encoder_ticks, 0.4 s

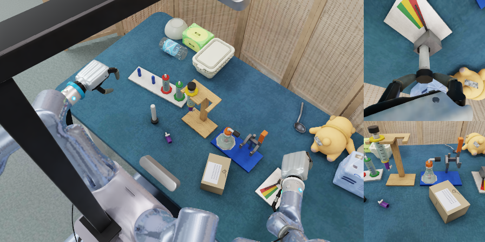R joints 32 -71 22 -90 -69 36 -60, 466 -304 119, 31 -35 -88, 76 65 0, 29, tips 3 73 131, 5 126 139, -7 87 84, -25 86 81, -44 91 80. L joints 52 -102 -68 -112 -23 -27 159, 277 380 200, 48 -25 -84, 87 19 45, 36, tips -1 65 136, 1 124 144, 11 83 87, 29 84 82, 48 90 80. Camera -112 -302 1196, 38 34 -86, 67 -74 0
2412,1246,2297,1021,1262,2455,1360,29,3,73,131,5,126,139,-7,87,84,-25,86,81,-44,91,80,2641,884,1273,775,1787,1742,3863,36,-1,65,136,1,124,144,11,83,87,29,84,82,48,90,80

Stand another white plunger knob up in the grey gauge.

2411,1241,2296,1025,1258,2458,1361,41,3,73,131,5,125,138,-7,87,84,-25,86,81,-44,91,80,2641,884,1273,775,1787,1742,3863,43,-1,65,136,1,124,144,11,83,87,29,84,82,48,90,80
